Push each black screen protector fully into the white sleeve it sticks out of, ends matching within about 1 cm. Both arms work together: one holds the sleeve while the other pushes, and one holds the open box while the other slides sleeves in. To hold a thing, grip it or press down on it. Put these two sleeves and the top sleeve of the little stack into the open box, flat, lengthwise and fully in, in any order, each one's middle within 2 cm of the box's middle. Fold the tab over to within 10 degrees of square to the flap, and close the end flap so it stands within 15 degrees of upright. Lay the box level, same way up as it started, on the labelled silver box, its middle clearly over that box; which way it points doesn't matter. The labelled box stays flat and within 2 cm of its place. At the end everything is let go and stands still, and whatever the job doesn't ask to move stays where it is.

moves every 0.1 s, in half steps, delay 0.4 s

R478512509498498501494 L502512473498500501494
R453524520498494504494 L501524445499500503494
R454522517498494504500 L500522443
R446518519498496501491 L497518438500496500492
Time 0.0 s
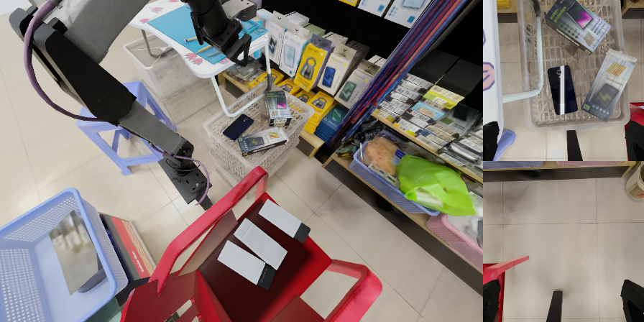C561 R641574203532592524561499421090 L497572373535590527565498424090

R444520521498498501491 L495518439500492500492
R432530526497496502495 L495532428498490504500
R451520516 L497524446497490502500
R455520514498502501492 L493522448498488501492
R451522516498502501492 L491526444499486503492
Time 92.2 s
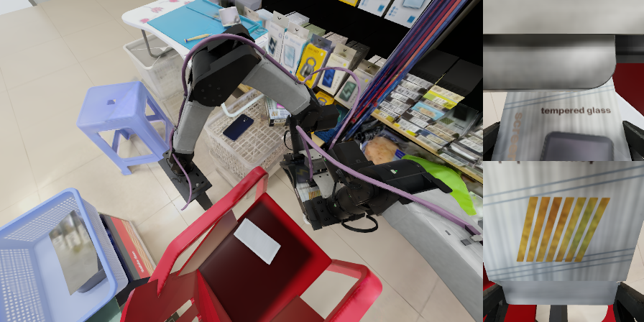C561 R556626276505600494598497522075 L548621296515555418402496480080

R501506494
R502504496
R502504496
R502504496
R502504496
R502502496
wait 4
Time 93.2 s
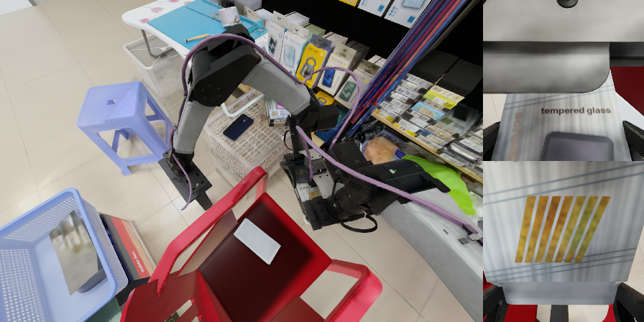C561 R556626276505600493598497521075 L548621296515555418402496480080

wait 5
R501502497500498500514
R501502497500498500514
R500500500502498499510
R496494509
R496492509506500501500
R497492511507500503500
R501490490509500504500
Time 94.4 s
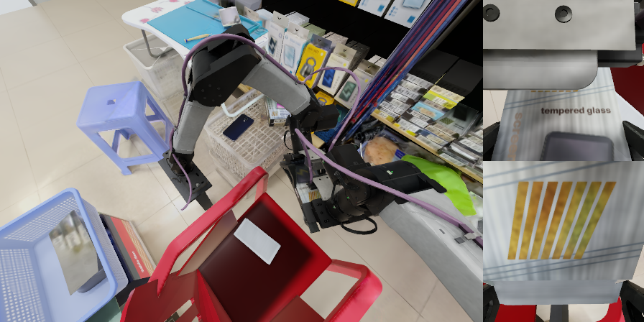C561 R556627274506599490598496521088 L548621296515555418402496480080

R505488471513500506500
R506480461515500505500
R501466478531500509495
R496464498540500511495
R496476500540500511492
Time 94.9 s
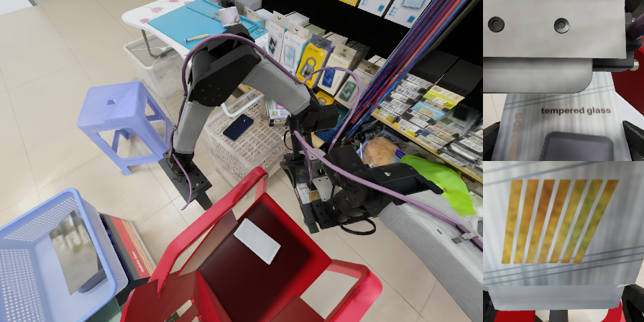C561 R557630272506599490598496521088 L548621296515555418402496480080

R495480510537500510492
R493486526543500513492
R490486537552502515492
R488480538545500512492
R485472547548500513492
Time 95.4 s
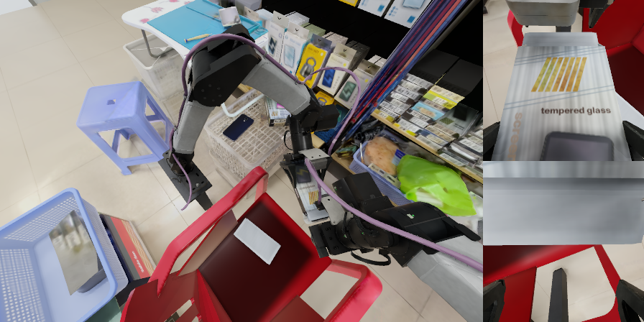C561 R559630263504600498598496520080 L548621296515555418402496480080

R484470557551502513492
R488472545542502511492
R488468538532502510492
R488464538524502508492
R490464530519502507492
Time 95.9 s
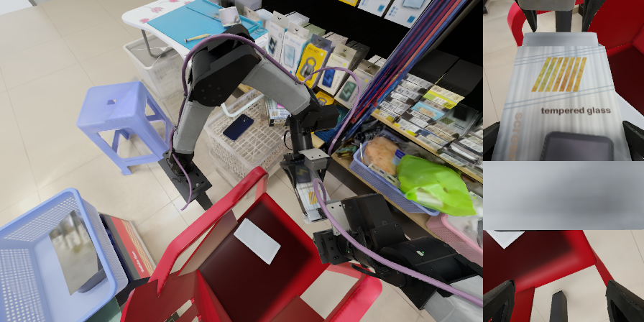C561 R559633263500599516598496520066 L548621296515555418402496480080

R492468521515500505492
R493468519515500505492
R493472516512500504492
R496480509509502504492
R498494504504502502492
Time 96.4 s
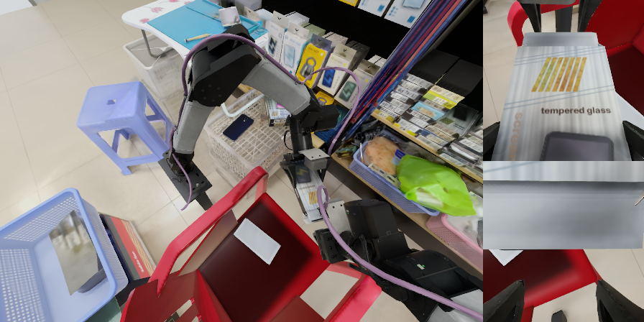C561 R558633266498596526598497519051 L548621296515555418402496480080

R500502500498502501492
R500506496497500499492
R501506494497500499492
R501506494497500499492
R501506494497500499492
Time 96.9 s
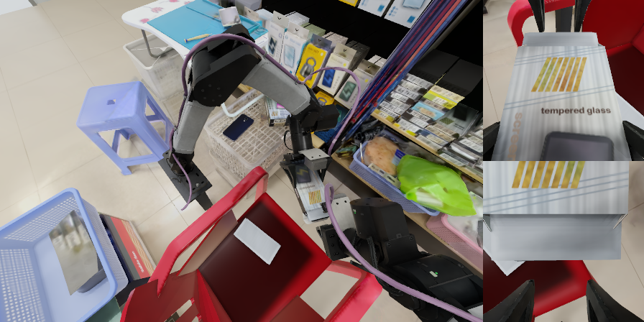C561 R557628269497594533598497518036 L548621296515555418402496480080

R501506497497500499492
R501504497497500499492
R501504497497500499492
R501504497497500499492
R502504499498500501493
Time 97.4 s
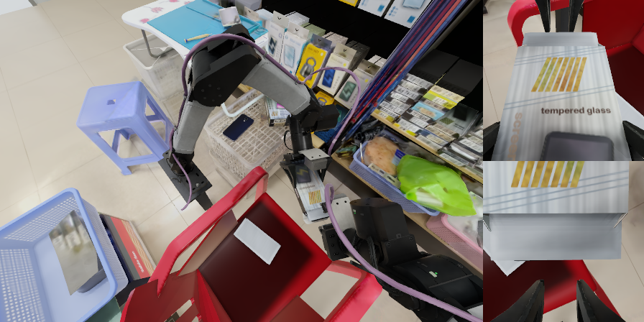C561 R558629269497594533598497518022 L548621296515555418402496480080

R500502500500500500495
R498502501500500500495
R497502499500500500495
hold
hold
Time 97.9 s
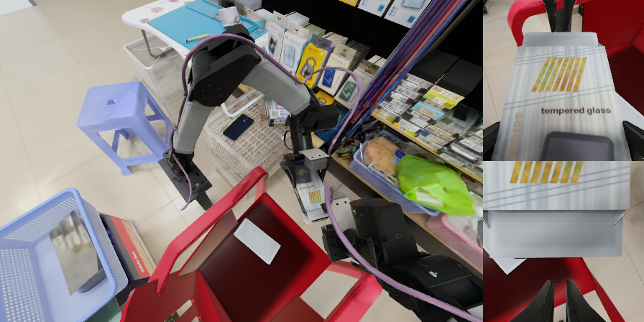C561 R558629269497595532598497518007 L548621296515555418402496480080

hold
R497504511
R496508519500500500506
R494508528
R491502539
R492492543
R490488544
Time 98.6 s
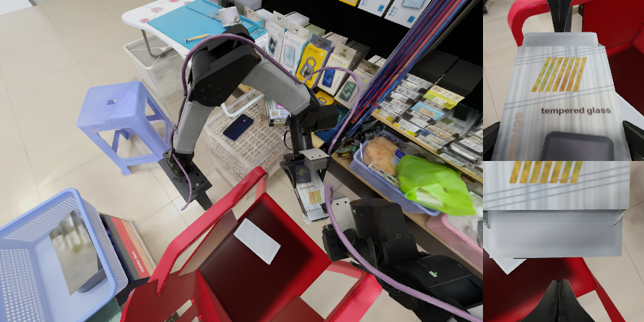C561 R558629269497595532598497518000 L548621296515555418402496480080

R493492530
R495494526
R496496524
R494494528
R495492529
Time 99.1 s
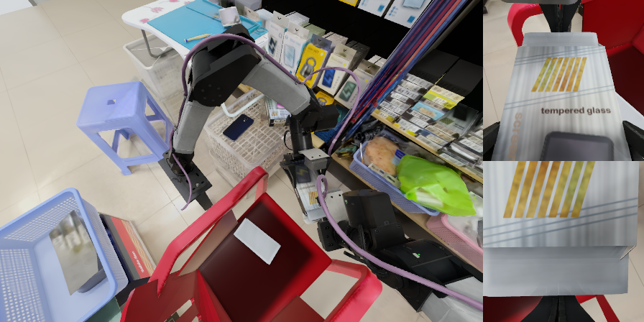C561 R556631274497595532598497518000 L548621296515555418402496480080

R494492528
R495492529
R496494524
R497494518
R497494514
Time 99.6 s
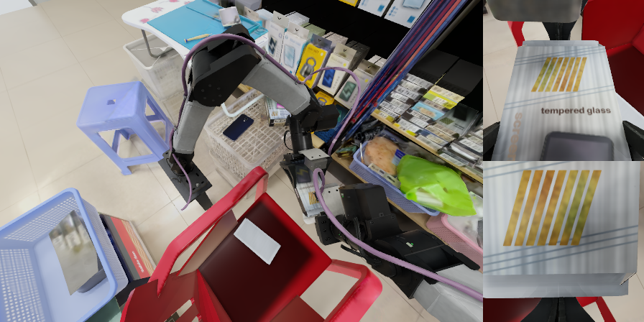C561 R556631277497595531598497518000 L548621296515555418402496480080

R497494514
R498494515
R497494514
R497494514
R497494514
R499494513
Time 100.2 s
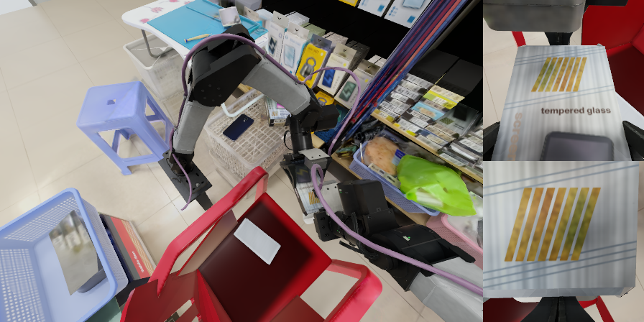C561 R556631278497595531598497518000 L548621296515555418402496480080

R497494511
R497494511
R496494509
R498496508
R499496506
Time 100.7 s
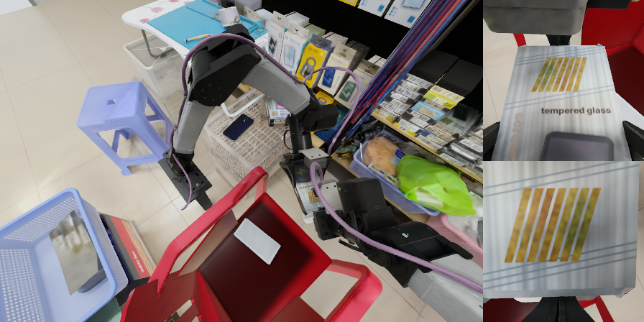C561 R555631279497595530598497518000 L548621296515555418402496480080

R499498506
R499498506
R499498506
R499498506
R499498506
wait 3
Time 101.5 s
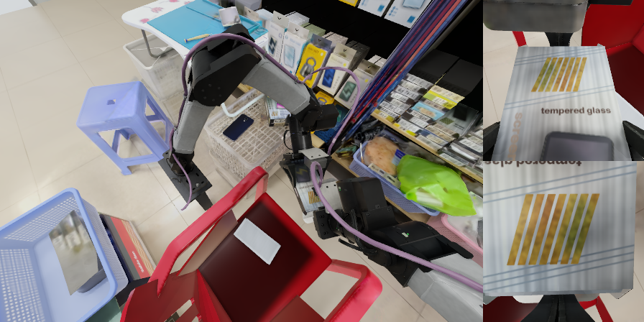C561 R555630279497595531598497518000 L548621296515555418402496480080

hold
R500484493
R499470484
R505470459514500503500
R509472435525498506500
R515476418530498507500
R513480423530500507500 L499504506
R506488454528500506500 L498506508496498500500
R503494470522498505500 L500506507487498499500
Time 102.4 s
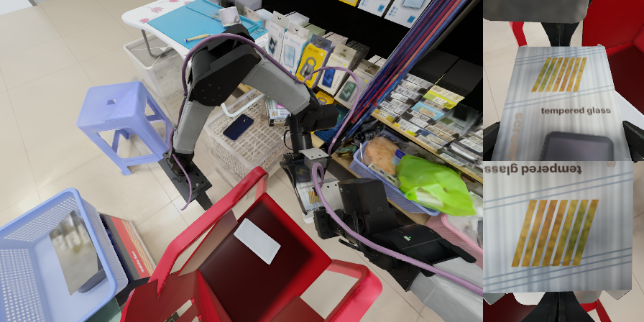C561 R555629278496593536598497518000 L548621296515555418402496480080

R498498482522498505500 L498506504479498497500
R500500481524498504500 L500506507474498495500
R501500478526498505500 L501510509471498495500
R500496481528500506500 L501514506471500495500
R499492484530500507500 L498516504469500496500
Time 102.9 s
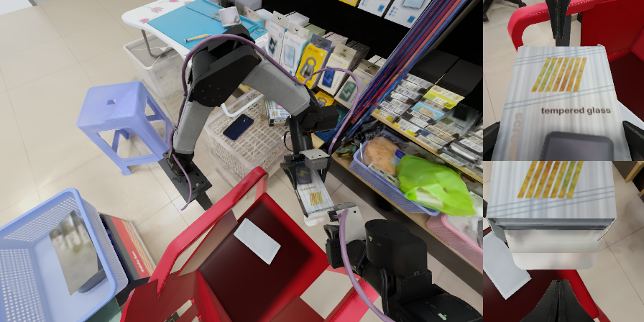C561 R557626270492584554598498517000 L548619294515550415402497481080

R499490484530498507500 L498514504469500496500
R498490485532498506500 L498512504468498494500
R499490487532498506500 L499512506468498494500
R500488488529500505500 L499512506477498498500
R498490489525500506500 L500514507486498500500
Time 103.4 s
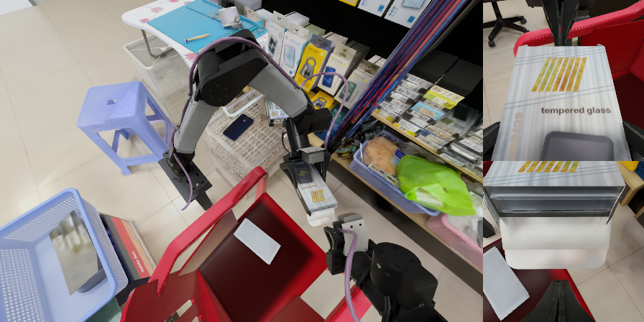C561 R558627269489572569599499517000 L548618295517534408402498481080

R494504509515500502500 L500512507494498501500
R489522524 L500514507
R487536536 L500516507
R485528545 L498518508
R491502531 L497518507
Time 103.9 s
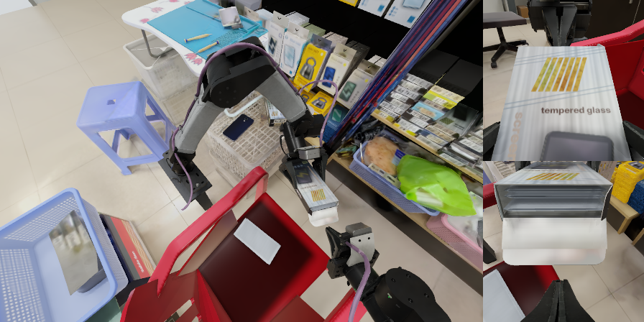C561 R557624269485555582599500517000 L548618294518520404402498481080

R496488509 L498516504
R501480490493500497500 L497510499
R501472487492500498500 L498506497
R503462489493500497500 L498504497
R501464490493500497500 L499504498
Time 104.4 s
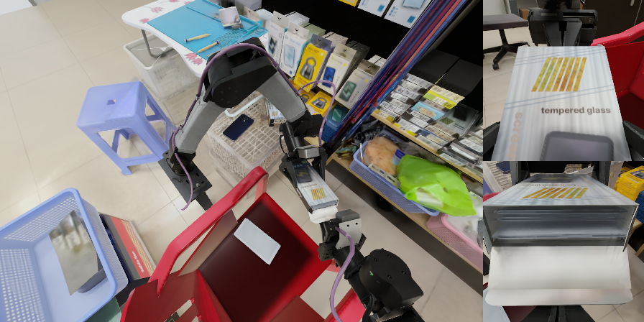C561 R555626278485552584598500518000 L548618296520518404402498480080

R502478492489500497500
R502490492486500497500
R501498494485500495500
R502498496488500496500
R503502493488500496500
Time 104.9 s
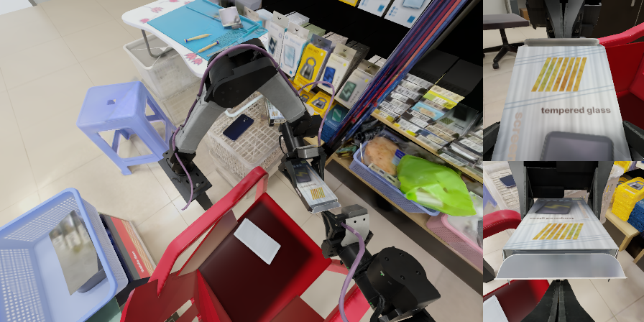C561 R555618280485550585598501517000 L548619296520518404402498480080

R503508493488500496500
R502512496488500496500
R503516493488500496500
R502522496488500496500
R502532496485500495500
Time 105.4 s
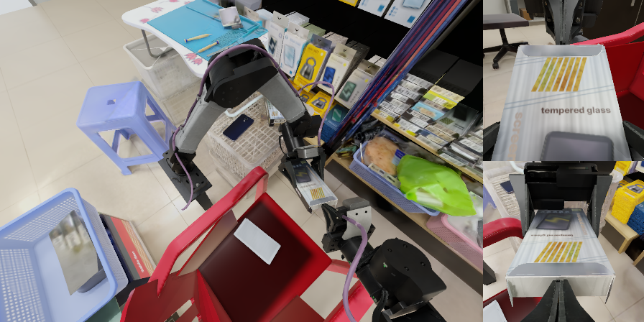C561 R554615282485550585598501517000 L548619296520518404402497480080

R502534496485500495500
R503532493485500495500
R504526491488500496500 L501492497
R503524489488500496500 L502490496
R503524489488500496500 L502490496
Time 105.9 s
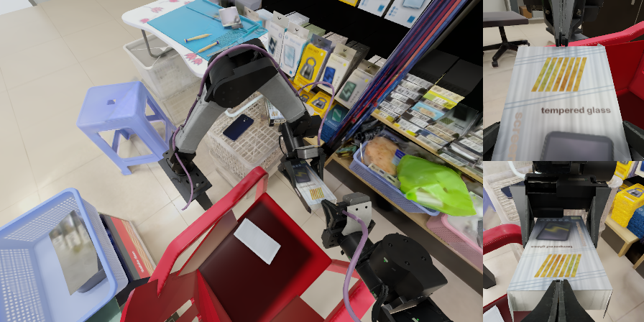C561 R554613285485550585598501517000 L548620296520520404402497479080

R503522489488500496500 L502492496
R504522491488500496500 L502492496
R503522489491500496500 L502490496
R503520489492500498500 L502490496
R503518489492500498500 L502490496
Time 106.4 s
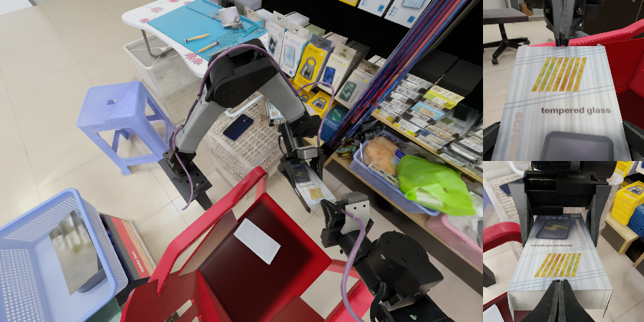C561 R554614285485551585598501517000 L548621296520521404402496479080

R503520489492500498500 L502490496
R503518489493500497500 L501490497
R502514492 L501490497
R500512493 L501490497
R501510494 L501490497
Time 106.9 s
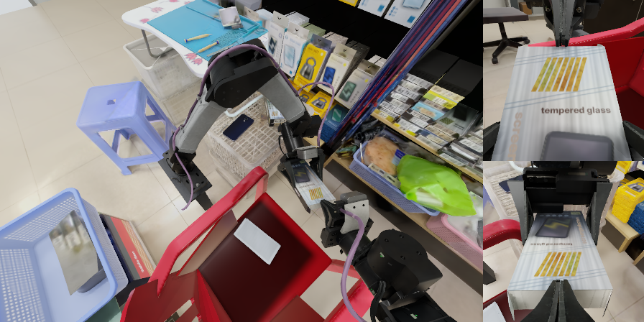C561 R554615285485552584598500517000 L548621296520521404402497479080

R501510494 L501490497
R501510494 L499490498
R501510494 L499490498
R501508494 L499490498
R500508496 L499490498
R500506496 L499492498
R501506497 L499492498
R501504497 L499492498
L499492498
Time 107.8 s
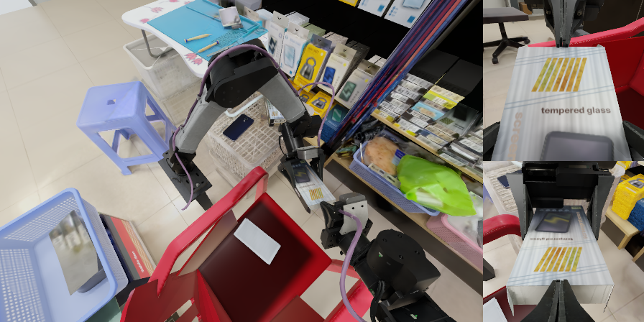C561 R554616284485554583598500517000 L548621296520521404402497479080

L499492498
L499492498
L499492498
L499492498
L499494498
L500492500
L500494500
R504492483500500500514 L502494499
R508486464500500500505 L502494499
R513472449501500502516 L501486528501488497500
R511442453509498504513 L500484564508476502500
R504422481518498506511 L500502568515476505500
R504416488522500505538 L510514588520470506500
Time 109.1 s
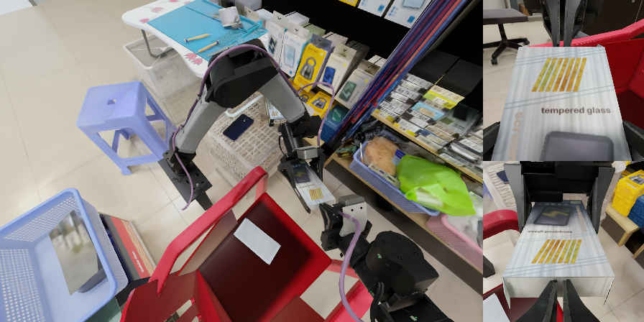C561 R554619281486557581598499517005 L548620296519519404402496480080

R504424483520500506538 L509528593524466511500
R506432480518500506520 L504538589527464516500
R505424478518500506533 L507538602529458517500
R505420478518500506532 L514540609531452519500
R504430483518500506517 L518552593531458519500
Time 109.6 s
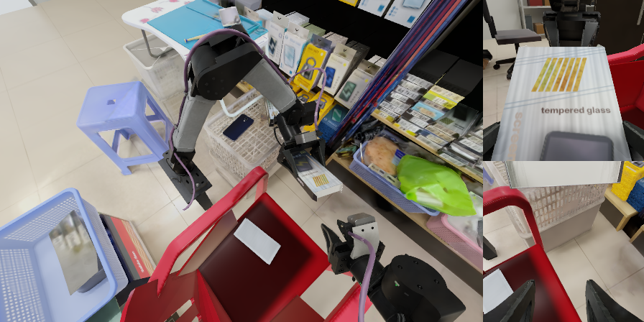C561 R557618270487561578598499517046 L547609302529511405404499471080

R501442497518500506500 L522562599531452523500
R498454508515500505500 L526568609532446525500
R497458514515500505500 L524574622533436527500
R496454517518500506500 L526570637533430527500
R496450519520500506500 L529566640532426525500
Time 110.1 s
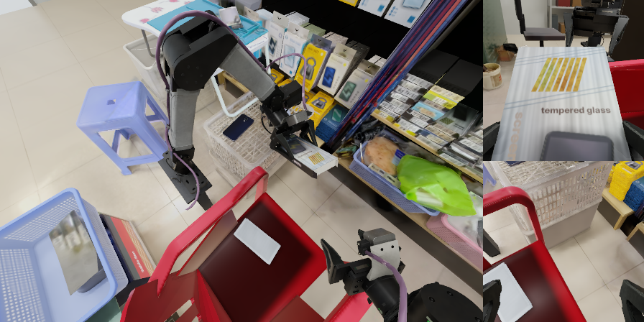C561 R559612263487561578598499517088 L544605315545511411411494455080

R496450519520500506500 L531562644532426525500
R496450519520500506500 L530560646530422526500
R496456517518500506500 L529558652530420526500
R497466514514500503500 L526556656529418524500
R497478511508500502500 L522554660529416524500
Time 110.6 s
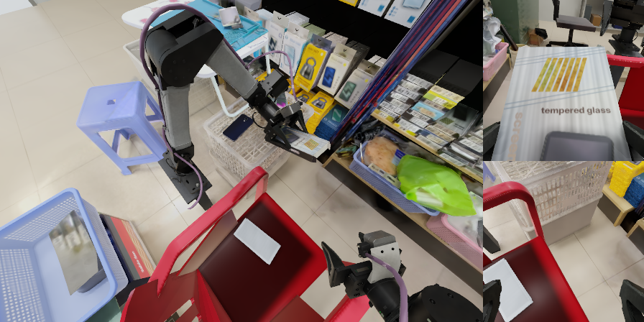C561 R559613262487562577598499517088 L543609328562519424425487435080

R499488506 L520550664529416524500
R500494504 L517542640527428521500
R499496503 L514540642526428519500
R499496503 L509540650526424519500
R499496503 L505542667527416521500
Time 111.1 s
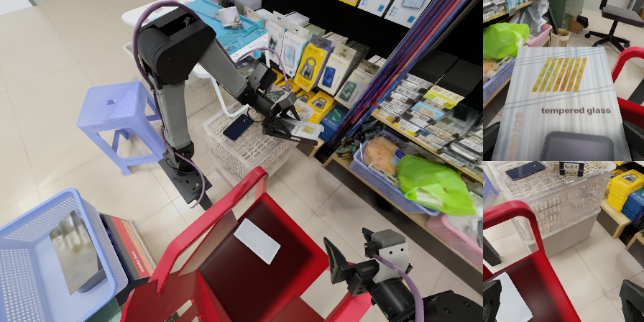C561 R558607264486555582598499517088 L545613343578529445448482416080

L504538646526426519500
L500536651526424519500
L497536658526422519500
R499506498 L497532646526430515500
R499504498 L495530659527424516500
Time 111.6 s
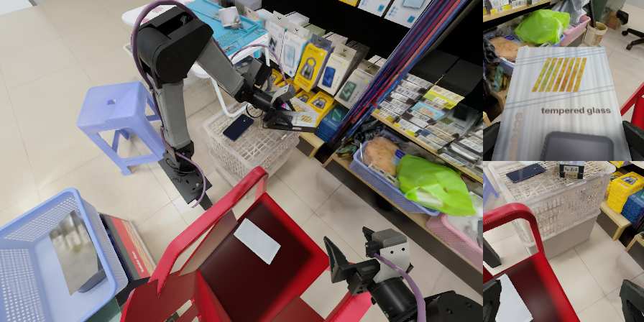C561 R558606265486555583598499517088 L546616356586538466471481406080

R499504498 L494530669527420516500
R501504497 L495528654526428515500
R502504499 L491526666527424516500
R501504497 L488522647525434513500
R501504497 L486522655526428515500
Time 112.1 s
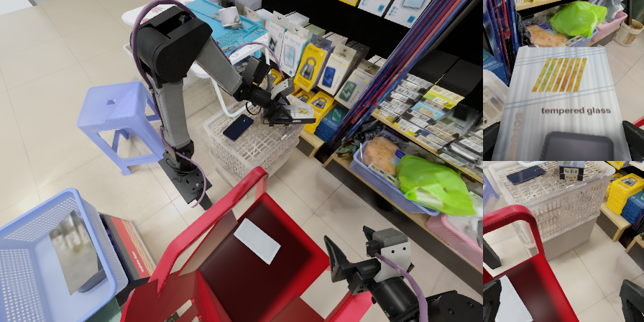C561 R558606265486554583598499517088 L547619366588545484491482402080

R499504498 L483522643525434513500
L482526648526430515500
L481526646525430513500
L479526648525430513500
L478522639526434512500
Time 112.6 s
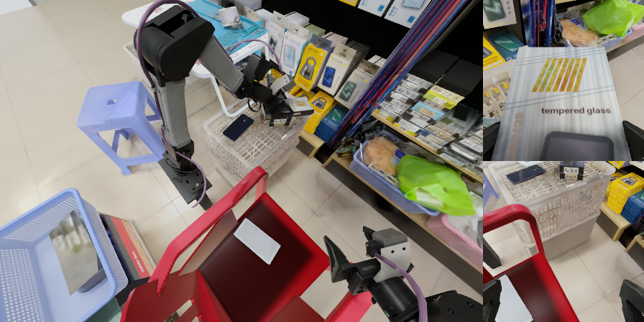C561 R558606265486554583598499517088 L548621377587550500510484402080

L478522627527440509500
L478520615526444507500
L480522607526448507500
L479520603525450506500
L478520601526450505500
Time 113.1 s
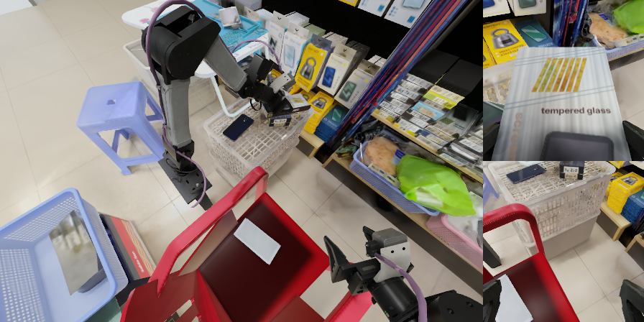C561 R558606265486555583598499517088 L548625385582555513525485404080

L479522598526452505500
L479518595526454505500
L477516592525456506500
L476510590525456506500
L477508588525458506500
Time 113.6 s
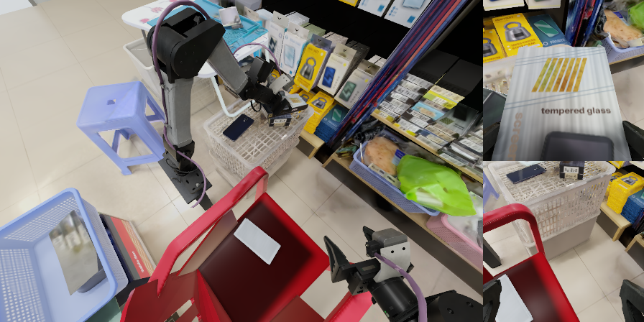C561 R558606265486555583598499517088 L548628388580557519532486406080

L477508588526458505500
L477508588526458505500
L476504583524460504500
L478496575524466504500
L482486566523470502500
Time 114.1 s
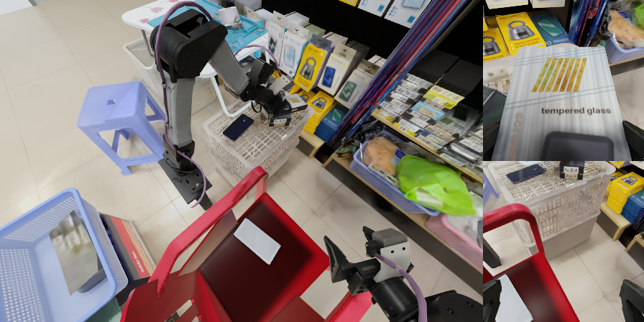C561 R558606265486555583598499517088 L548630389579557521534486407080

L481488557519472504500
L482492547515476505500
L485496536510482505500
L488500526508486505500
L490500518505490504500
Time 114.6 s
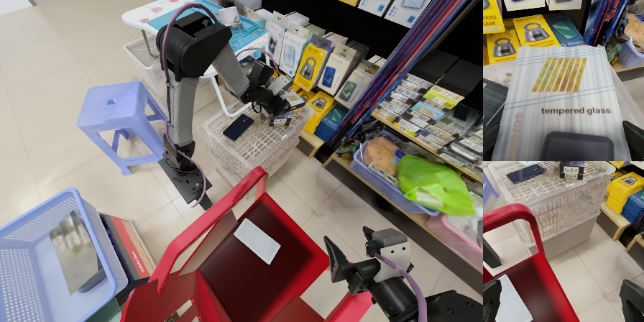C561 R558606265486555583598499517088 L547631394577556530541491409080

L495500510504494502500
L499500506
hold
hold
hold
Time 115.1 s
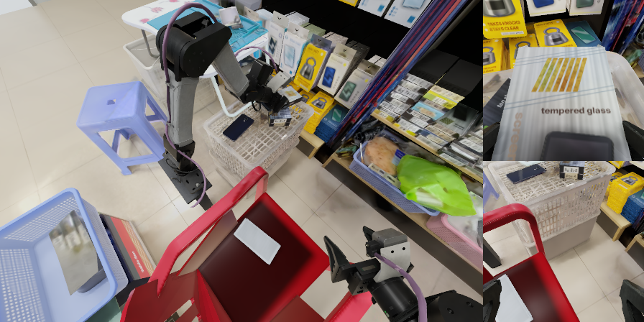C561 R558606265486555583598499517088 L546631399574555539549496413080

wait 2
L501508497
L501512497
L500516496
L500518496498502501500
L499518494
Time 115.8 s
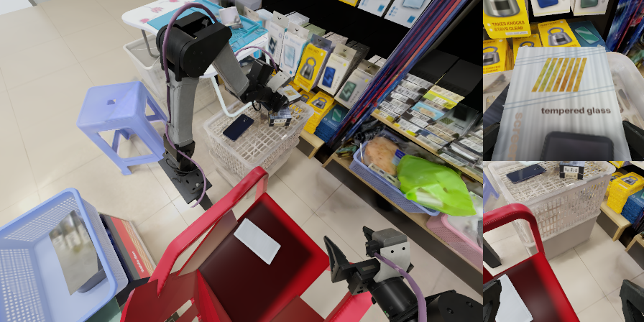C561 R558606265486555583598499517088 L545631400573555540550497413080

L499520494
L499514494
L497510492
L496510490
L496510490
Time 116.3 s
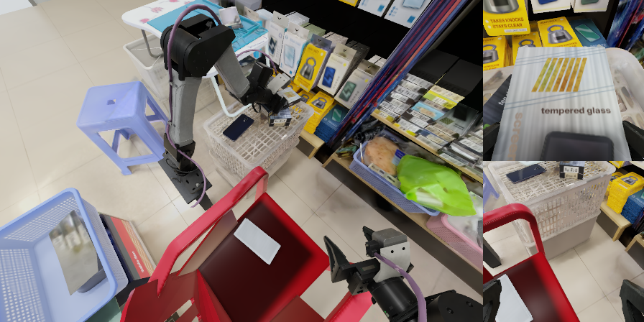C561 R558606265486555583598499517088 L546633400573555540550497413080

L496510490
L496510490
L496510490
L496510490
L496510490
L497510492
L497510492
L497508495
L497508495
L497508495
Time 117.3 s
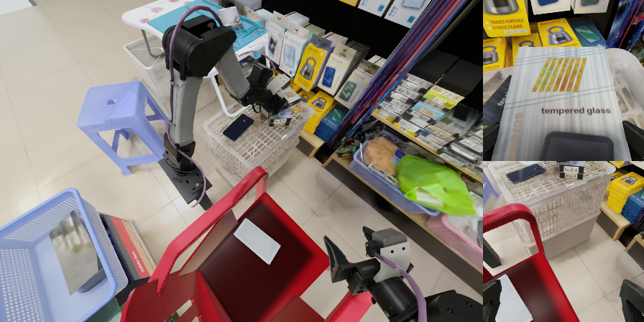C561 R558606265486555583598499517088 L546634400573555541550497413080

L497508495
L497508495
L497508495
L497508495
L497508495
L498508497
L498508497
L498508497
L498506497
L498506497
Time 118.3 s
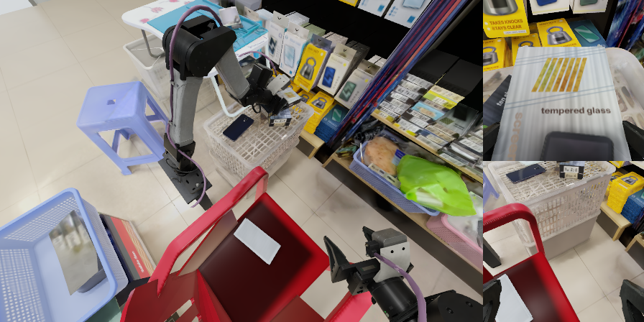C561 R558606265486555582598499517088 L546634400574554540549498413080

L498506497
L498506497
L498504497
L498500497
L498500497497500502514
L498500497497500502509
L499500498497500502506
L499492506
L499492506
L499492506
L498474504
L497454502
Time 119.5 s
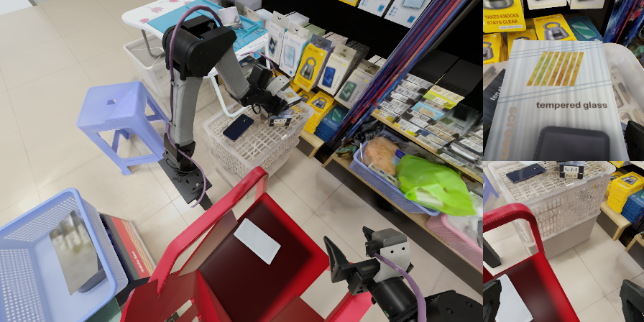C561 R558606265486555582598499517088 L546635399573556538549496413088

L486428497
L480400494508498495500
L469382491512498493500
L458382486512498493500
L458400489510498494500
L459418488508500495500
L475448494508500497500
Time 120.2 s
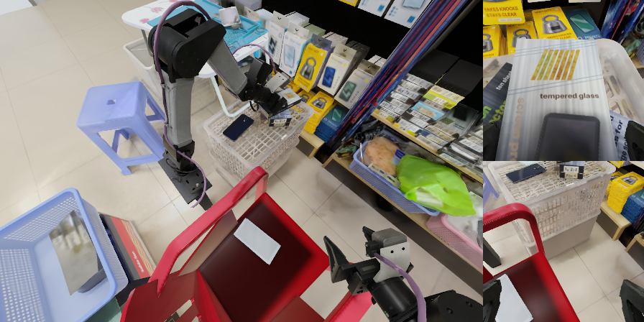C561 R558606265486555582598499517088 L542629396571560536549494413089

L488468500508500497500
L500478507508500497500
L502476511508500495500
L504472514512500493500
L507468515514500492500
